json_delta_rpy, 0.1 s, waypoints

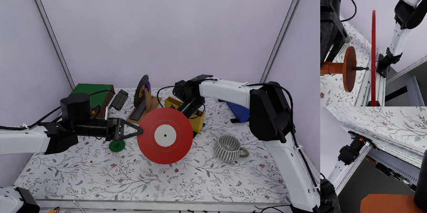R 264 8 160, -58 72 -38, -45 -67 -59, 20. L 200 77 240, 3 -99 -15, -70 -12 70, 3. Camera -166 -6 654, 76 3 -65, 3 -100 -2

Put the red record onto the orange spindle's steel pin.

{"right": {"position": {"x": 0.0, "y": -0.1, "z": 0.4}, "rotation": {"roll": -0.2, "pitch": -0.1, "yaw": -0.6}, "grip": 0.00}, "left": {"position": {"x": 5.1, "y": -0.3, "z": -4.0}, "rotation": {"roll": 0.0, "pitch": -0.4, "yaw": 0.2}, "grip": 0.00}}
